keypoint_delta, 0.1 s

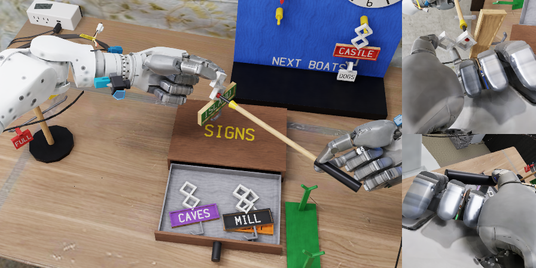R 192 629 418, -95 9 -29, -10 -99 3, 12, tips -39 -149 230, -39 -171 232, -15 -140 134, 6 -140 130, 26 -146 123. L 27 592 573, 83 -12 -55, 46 71 53, 23, tips -40 154 224, -41 189 225, -16 156 126, 5 157 121, 24 162 112. Camera 883, 0 80 60, 100 0 0

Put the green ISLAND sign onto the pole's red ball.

R500500500499488500501512500t500500500i500501500r500500500 L505503493495491493506509507t500500500i500501500
